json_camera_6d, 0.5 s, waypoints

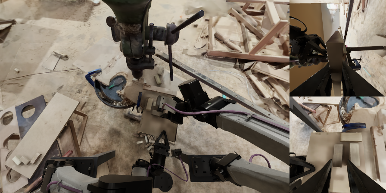R 87 74 548, -58 21 79, 22 -89 40, 34. L 88 176 560, 24 -89 38, -3 39 92, 18. Camera 612, 1 -35 -94
{"right": {"position": [0.087, 0.074, 0.548], "rotation": [-0.783, -0.404, -0.472, 0.217, -0.890, 0.401], "gripper": 0.034}, "left": {"position": [0.088, 0.176, 0.560], "rotation": [0.970, 0.233, -0.069, -0.027, 0.385, 0.922], "gripper": 0.018}}

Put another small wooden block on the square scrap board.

{"right": {"position": [0.126, 0.020, 0.535], "rotation": [-0.717, -0.383, -0.582, 0.177, -0.908, 0.380], "gripper": 0.074}, "left": {"position": [0.088, 0.175, 0.560], "rotation": [0.969, 0.237, -0.071, -0.027, 0.386, 0.922], "gripper": 0.000}}
